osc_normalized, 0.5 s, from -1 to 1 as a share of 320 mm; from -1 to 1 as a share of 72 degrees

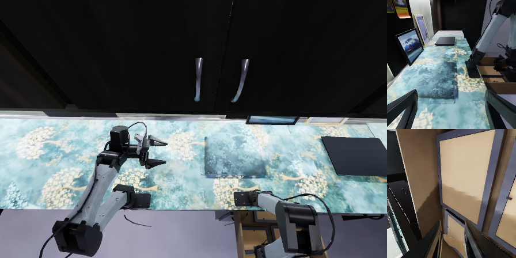R -223 -411 146, -2 -75 -66, 1 66 -75, 29. L 143 121 452, -1 -99 -12, -100 1 0, 79. Camera -158 13 1112, 53 -3 -85, -2 -100 2

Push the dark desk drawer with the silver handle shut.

[-0.184, 0.091, 0.106, 0.094, -0.070, 0.042, 0.55, 0.000, 0.000, 0.000, 0.000, 0.000, 0.000, -0.64]
